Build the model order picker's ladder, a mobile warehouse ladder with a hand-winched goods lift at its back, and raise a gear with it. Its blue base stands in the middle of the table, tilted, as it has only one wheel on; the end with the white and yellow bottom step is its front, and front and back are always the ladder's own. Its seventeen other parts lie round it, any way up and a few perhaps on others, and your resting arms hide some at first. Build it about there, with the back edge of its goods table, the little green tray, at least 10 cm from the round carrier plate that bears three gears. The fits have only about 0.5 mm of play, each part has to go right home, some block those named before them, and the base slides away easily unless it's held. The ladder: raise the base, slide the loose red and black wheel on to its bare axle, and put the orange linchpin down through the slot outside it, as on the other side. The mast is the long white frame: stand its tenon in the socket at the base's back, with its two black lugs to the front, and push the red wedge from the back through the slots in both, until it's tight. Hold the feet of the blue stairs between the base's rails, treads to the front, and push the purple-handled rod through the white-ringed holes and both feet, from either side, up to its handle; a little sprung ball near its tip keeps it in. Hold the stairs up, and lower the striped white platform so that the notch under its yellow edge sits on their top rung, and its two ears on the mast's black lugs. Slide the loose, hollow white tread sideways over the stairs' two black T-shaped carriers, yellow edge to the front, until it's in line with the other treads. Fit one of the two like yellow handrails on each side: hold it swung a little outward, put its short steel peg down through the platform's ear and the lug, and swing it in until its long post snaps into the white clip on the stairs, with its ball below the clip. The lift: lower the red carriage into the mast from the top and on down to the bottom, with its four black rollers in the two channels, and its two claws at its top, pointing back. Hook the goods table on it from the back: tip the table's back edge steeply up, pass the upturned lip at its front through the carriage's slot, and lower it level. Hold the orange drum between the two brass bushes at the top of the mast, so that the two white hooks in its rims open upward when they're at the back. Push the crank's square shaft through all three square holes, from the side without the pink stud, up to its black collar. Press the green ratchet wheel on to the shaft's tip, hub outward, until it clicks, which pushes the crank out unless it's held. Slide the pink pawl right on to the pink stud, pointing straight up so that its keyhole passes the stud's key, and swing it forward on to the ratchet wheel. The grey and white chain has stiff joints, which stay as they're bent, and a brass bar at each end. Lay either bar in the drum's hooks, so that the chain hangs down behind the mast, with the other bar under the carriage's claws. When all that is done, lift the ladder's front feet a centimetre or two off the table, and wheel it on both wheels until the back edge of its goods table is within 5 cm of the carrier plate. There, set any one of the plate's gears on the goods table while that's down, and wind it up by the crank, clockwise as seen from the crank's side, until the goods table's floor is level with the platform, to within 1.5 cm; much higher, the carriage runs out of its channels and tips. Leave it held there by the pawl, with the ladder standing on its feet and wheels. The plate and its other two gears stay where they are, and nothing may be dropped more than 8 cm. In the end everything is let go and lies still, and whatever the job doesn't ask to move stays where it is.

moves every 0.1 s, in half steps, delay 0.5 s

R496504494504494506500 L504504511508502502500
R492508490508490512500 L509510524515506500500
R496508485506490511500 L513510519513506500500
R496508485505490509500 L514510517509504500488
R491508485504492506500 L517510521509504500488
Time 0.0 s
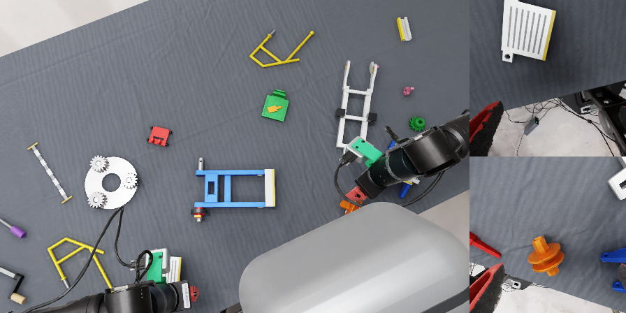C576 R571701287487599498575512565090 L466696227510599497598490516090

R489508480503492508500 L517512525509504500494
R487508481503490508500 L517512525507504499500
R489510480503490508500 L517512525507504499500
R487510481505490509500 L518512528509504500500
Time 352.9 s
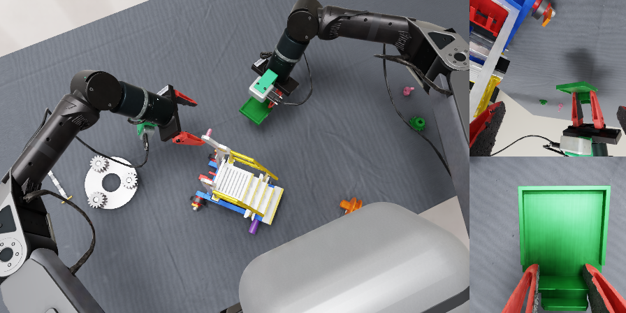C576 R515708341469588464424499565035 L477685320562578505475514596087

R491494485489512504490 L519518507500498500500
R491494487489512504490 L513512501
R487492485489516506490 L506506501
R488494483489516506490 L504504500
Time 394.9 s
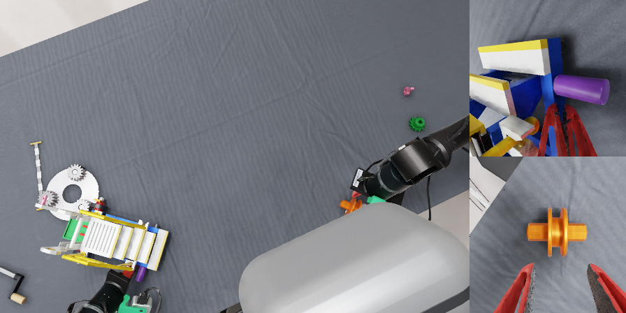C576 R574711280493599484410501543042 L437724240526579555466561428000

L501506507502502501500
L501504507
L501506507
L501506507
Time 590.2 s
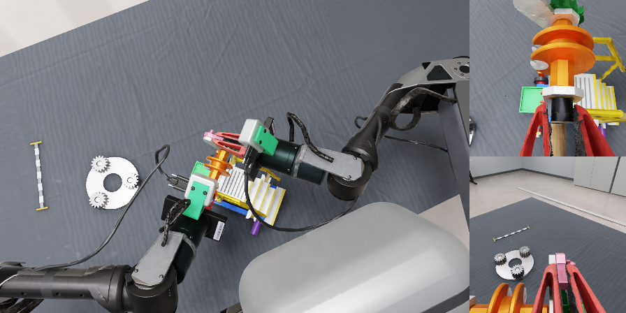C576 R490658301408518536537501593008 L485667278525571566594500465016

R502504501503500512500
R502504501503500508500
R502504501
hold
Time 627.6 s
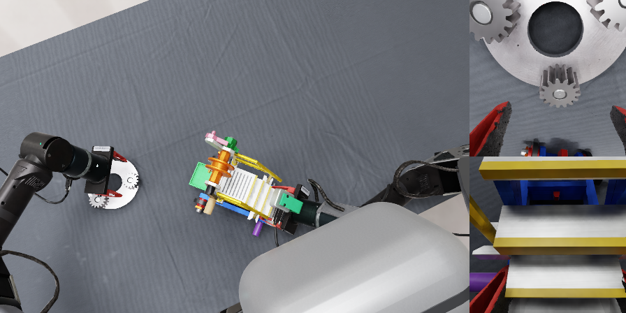C576 R517721279426561530537500593071 L428715293526597498508500600076

R486476507505498509490
R487478505504498506490
R488480503504500506490
R490486502502500505490
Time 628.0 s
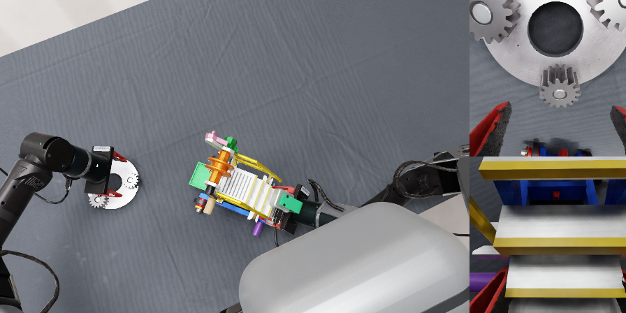C576 R517720279426561530537500593071 L428715293526597498508500600076

R496496500
hold
R503504499
R503506499
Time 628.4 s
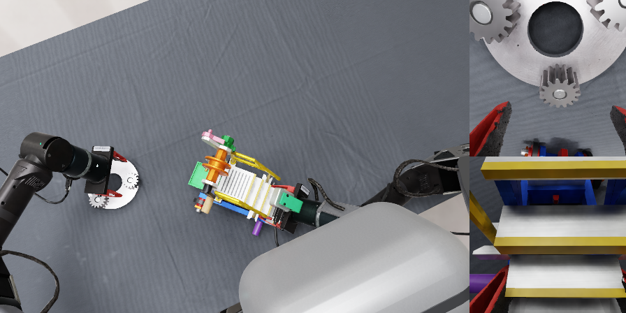C576 R516718279425559530537500593071 L428715293526597498508500600076

R503504499
R503504499
R503504499
R501504498
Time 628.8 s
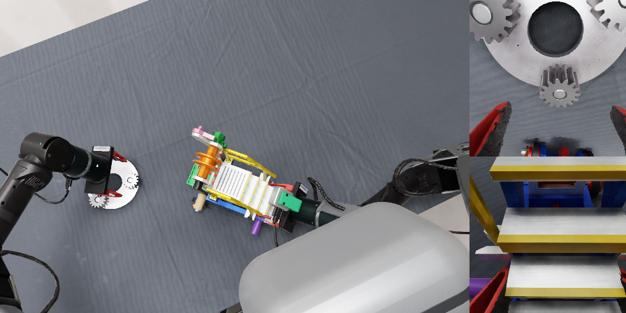C576 R515717280424557531537500593071 L428715293526597498508500600076

hold
hold
hold
hold
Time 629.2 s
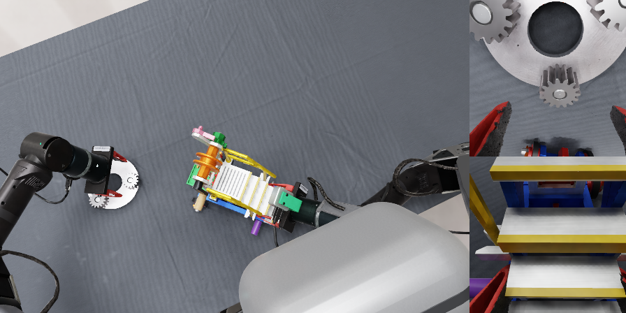C576 R515717280424557530537500593071 L428715293526597498508500600076

hold
hold
hold
hold
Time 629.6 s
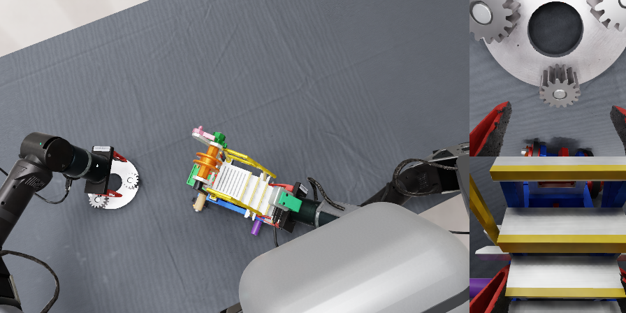C576 R515717280424557530537500593071 L428715293526597498508500600076

hold
hold
hold
hold
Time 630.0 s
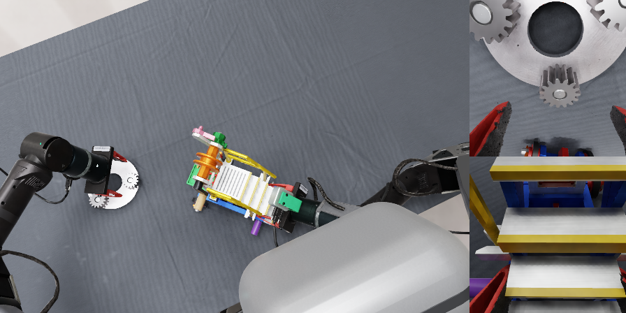C576 R515717280424557530537500593071 L428715293526597498508500600076

hold
hold
hold
hold
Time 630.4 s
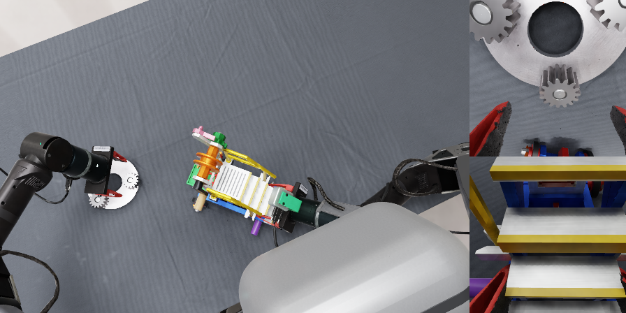C576 R515717280424558530537500593071 L428715293526597498508500600076

hold
hold
hold
hold
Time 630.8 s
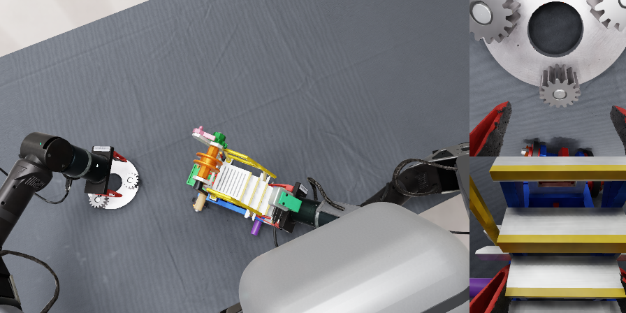C576 R515717280424558530537500593071 L428715293526597498508500600076

hold
hold
hold
hold
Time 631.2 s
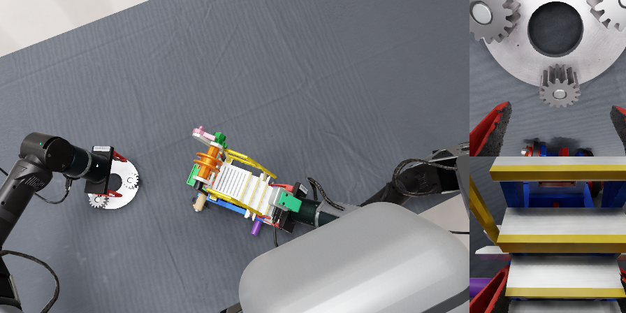C576 R515717280424558530537500593071 L428715293526597498508500600076

hold
hold
hold
hold
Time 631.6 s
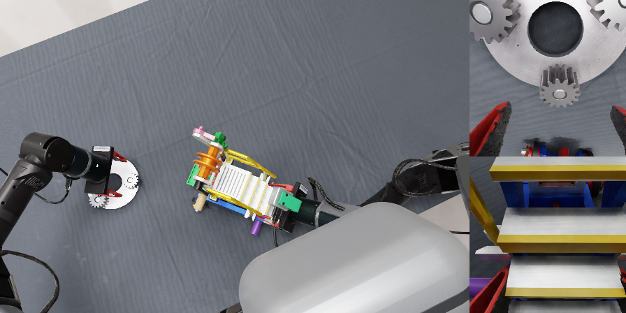C576 R515717280424558530537500593071 L428715293526597498508500600076

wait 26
R504500511501492498490
R507500519500486496490
R507500527500480496490
R508500530501478498490
R507502527501480498490
R505502527501482498490
R497500530500480500490
R496498529500482500490
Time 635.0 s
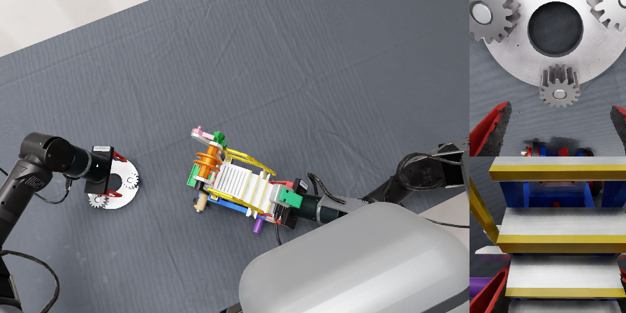C576 R516717282423559524530500595071 L428715293526597498508500600077

R488496525500486500490
R481496522500488500490
R477496520499488502490
R472496513499494502490
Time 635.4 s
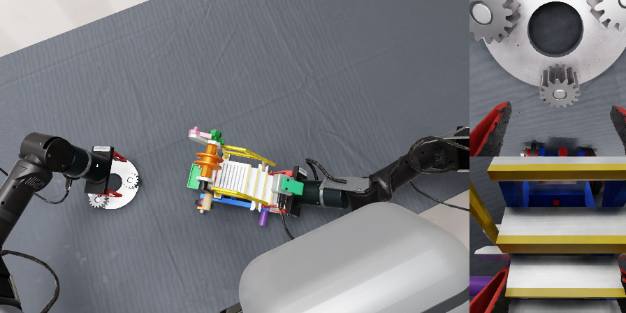C576 R517718287421559513516500599071 L428715293526597498508500600077

R468496507
R469494506
R468494507
R466496507
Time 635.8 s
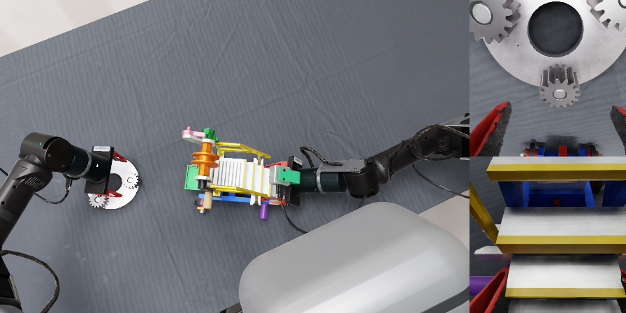C576 R515718291420560505507500600071 L428715293526597498508500600077

R467496505
R467494505
R467494505
R467494505
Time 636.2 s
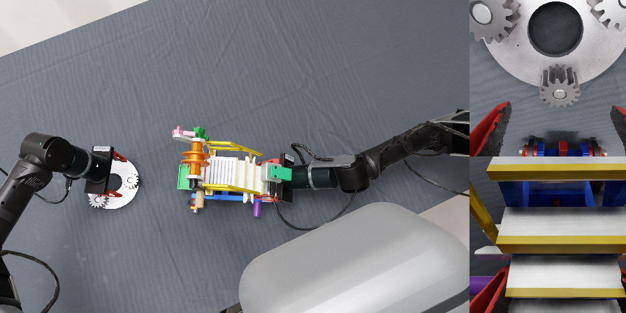C576 R510718292420560505506500600071 L428715293526597498508500600077

R466494507
R464494506
R467494505
R467494505
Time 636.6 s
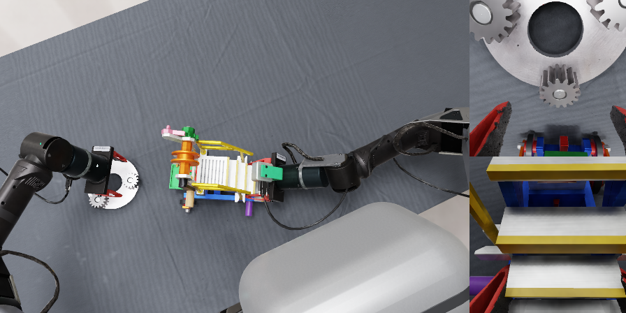C576 R505718292420560505506500600071 L428715293526597498508500600077

R465494504
R465494504
R465494504
R467494505
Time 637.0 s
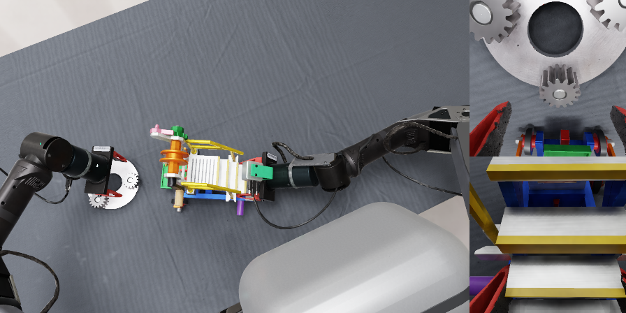C576 R499718292420559505506500600071 L428715293526597498508500600077

R467494505
R471494506500496500490
R473494510500494500490
R478494510
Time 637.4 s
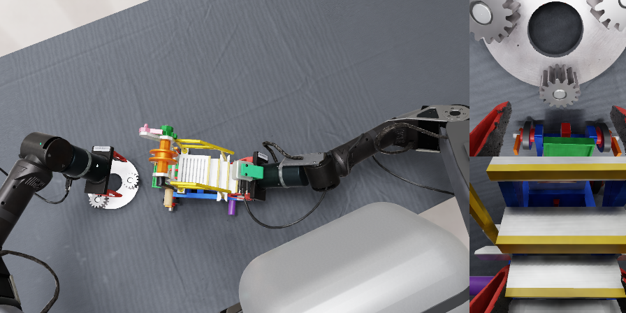C576 R494718293420559505506500600071 L428715293526597498508500600077

R486494511499492502490
R491494516499488502490
R494492517499490502490
R493492515500490500490
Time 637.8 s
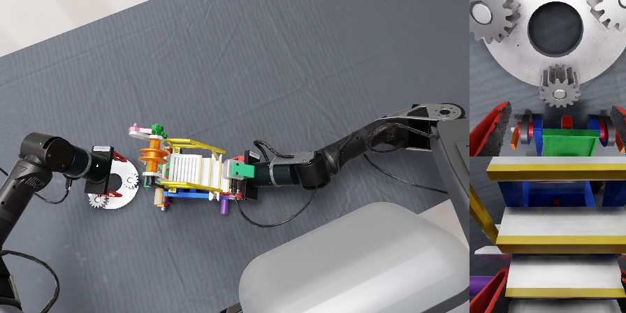C576 R489718294420560504505500600071 L428715293526597498508500600077

R493492515500490500490
R494492513499492502490
R496492509
R495494506500498504490
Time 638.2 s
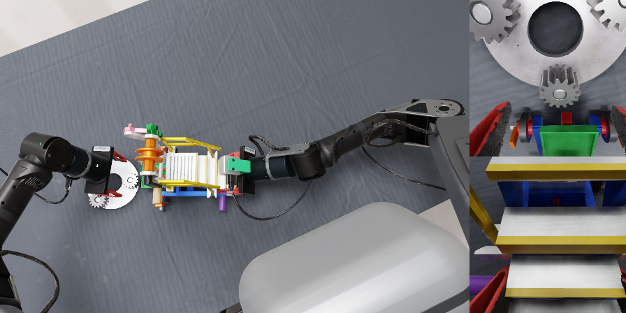C576 R488718296420560499499500600071 L428715293526597498508500600077

R496496505499498506490
R498498505498498508490
R498500505499498506490
R498498505499498506490
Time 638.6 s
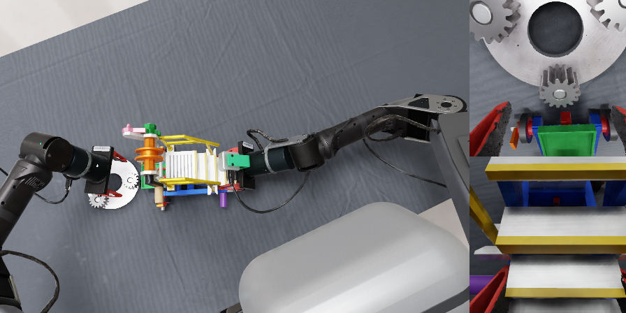C576 R488718297420560495494500600071 L428715293526597498508500600077

R496496505
R496498505
R496498505499498506490
R497500503498498508490
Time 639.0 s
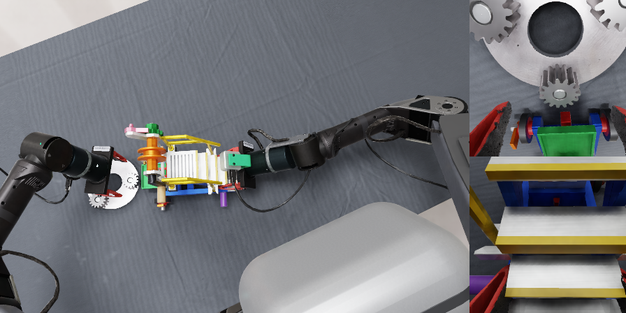C576 R488719298418558495493500600071 L428715293526597498508500600077

R498500504499500506490
R498502504499500506490
R498504504
R500506504498500505490
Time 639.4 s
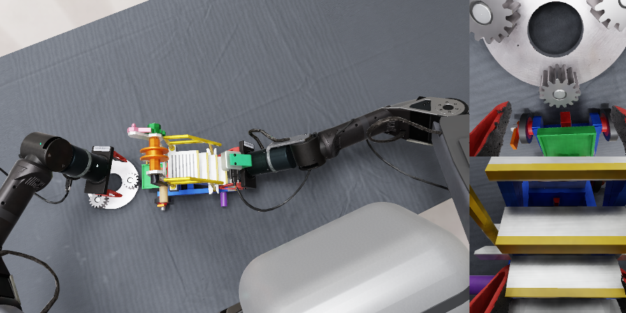C576 R488720298417556494493500600071 L428715293526597498508500600077

R501508503
R501508503
R501508503
R503508503
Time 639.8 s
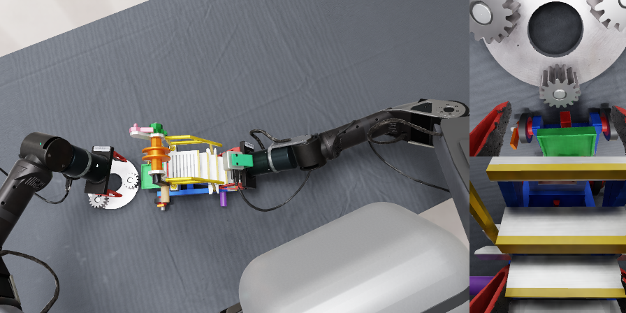C576 R488720298415552494492499600072 L428715293526597498508500600077

R501508503
R501508503
R503506503
R502506501
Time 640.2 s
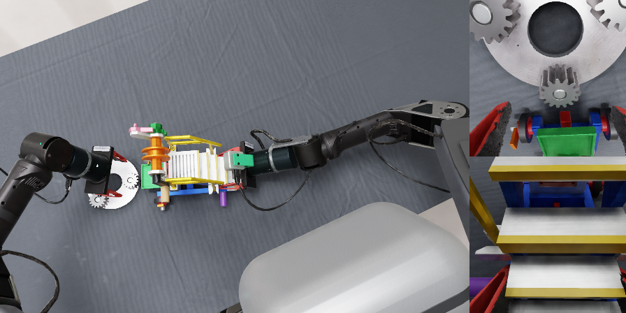C576 R488720298414551494492499600071 L428715293526597498508500600077

R502506501
R502506501
R502504501
R502504501
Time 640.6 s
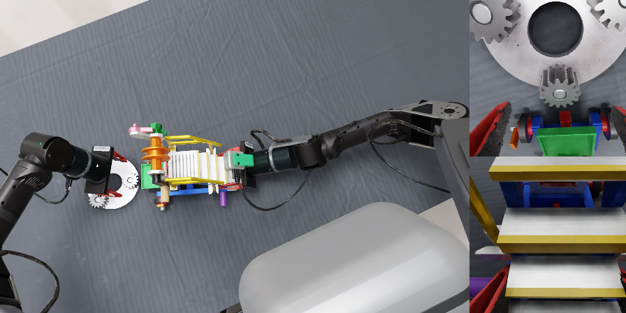C576 R488720298414550493492500600071 L428715293526597498508500600077

R502504501
R502504501
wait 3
L502500501
L504508500500498500500
L507516499500494500500
L510522498500494500500
L510522498500494500500
L507520499
L507516499498496499500
L507514499498494499500
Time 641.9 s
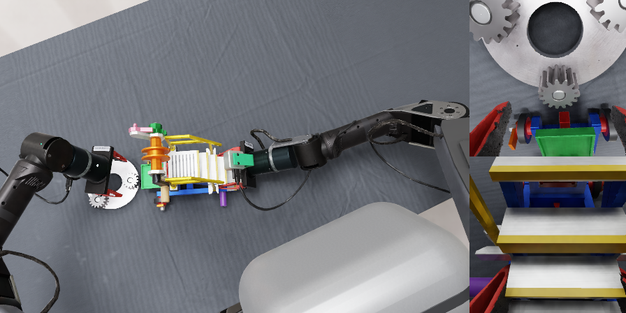C576 R488720298414550493492500600071 L428716293526597499506499600077

L504510500
L503510499
L504510500
L504512500
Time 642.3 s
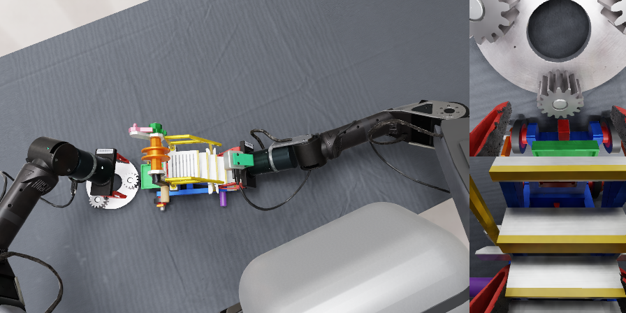C576 R488720298414550493492500600071 L429720292526597500502500600077

L504512502
L504510502
L502508501
L502508501
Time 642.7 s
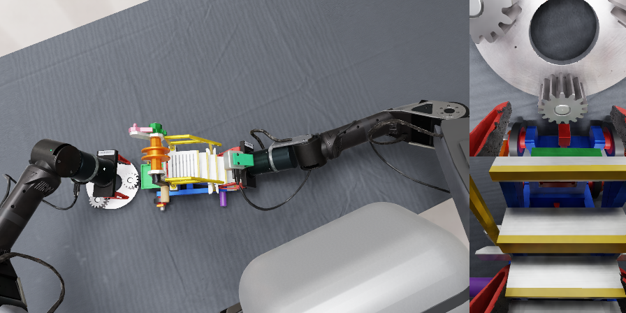C576 R488720298414550493492500600071 L429721292526597500500500600077

L502508501
L502508501
L502506501
L502506501
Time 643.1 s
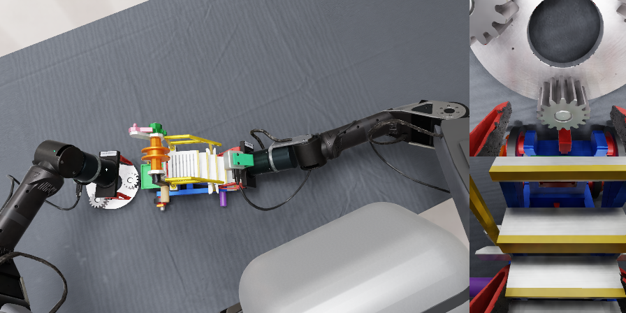C576 R488720298414550493492500600071 L430723292526597500500500600077

L502506501
L502508501
L502508501
L502506501
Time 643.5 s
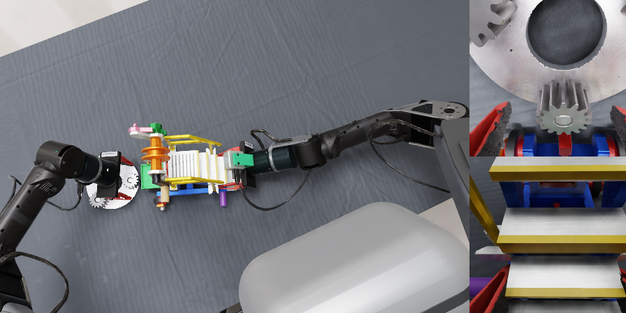C576 R487720298414550493492500600071 L430724292526597500500500600077

L504506502
L502506501
L502506501
L502504501500500500460
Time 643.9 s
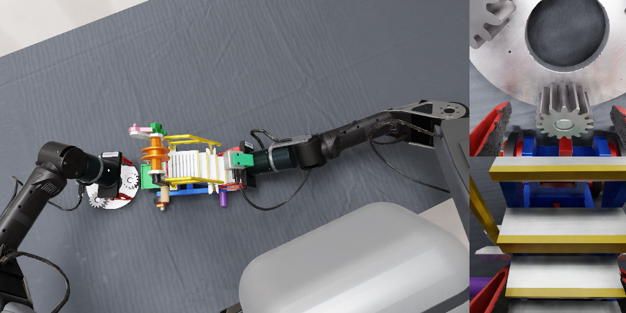C576 R487720298414550493492500600071 L430725292526597500500500600077

L502502501502500501460
L500502500502500501460
L500502500500500500460
L503502499500500500460
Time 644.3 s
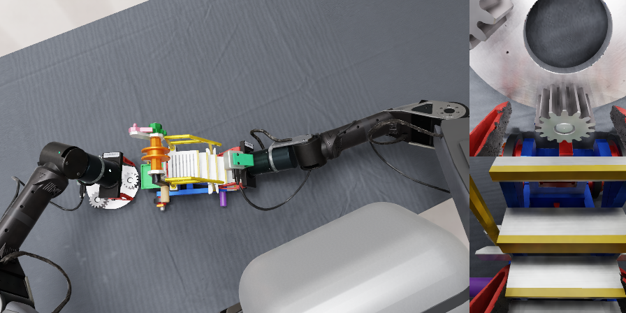C576 R487720298414550493492500600071 L431726292526597500500500600077

L501502498500500500460
L501500498500500500460
L500500500
hold
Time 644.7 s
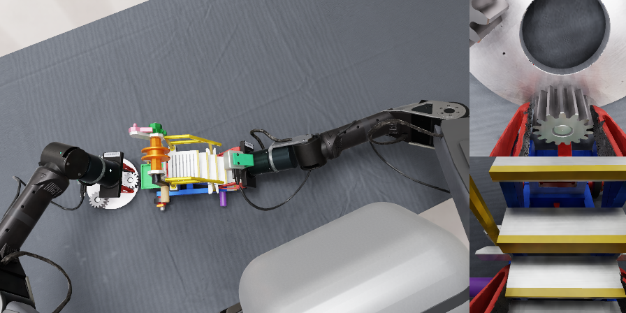C576 R487720298414550493492500600071 L431726292525597501500499600042

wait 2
L500490500
L500480500
L499472502
L501466503
L499460506
L501460507
L500458509
L498454508
